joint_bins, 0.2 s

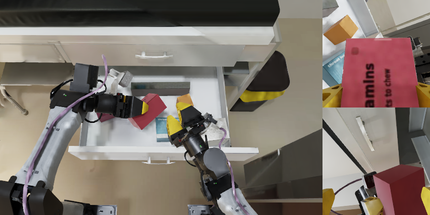R joints 28 54 16 42 -3 103, 293 -71 246, 86 50 7, -5 23 -97, 93. L joints -9 91 75 -48 61 -4, 317 32 235, 7 -90 -43, -40 -42 81, 62. Camera 48 -24 920, 36 -1 -93, 0 -100 1

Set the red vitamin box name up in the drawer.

120 111 149 75 130 107 253 127 129 133 115 116 190 56
